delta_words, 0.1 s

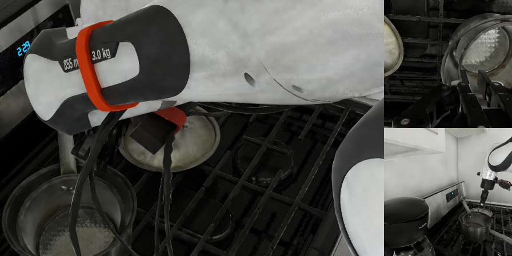R -125 606 576, -18 98 9, -44 0 -90, 20. Camera 801, 0 68 73, 100 0 0

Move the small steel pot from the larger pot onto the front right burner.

R left 2 up 1 away 7 tipleft 1 close 1
